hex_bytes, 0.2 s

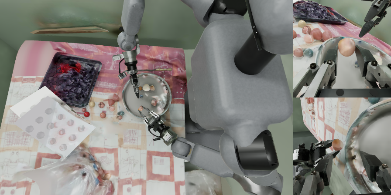R -51 928 289, 17 54 -82, -21 84 50, 51. L -29 950 216, -68 20 71, 66 -24 71, 29. Camera 1064, 0 96 29, 100 0 0

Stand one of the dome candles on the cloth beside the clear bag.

76081D85169F7B76D566F7F076179E84364382AFFF
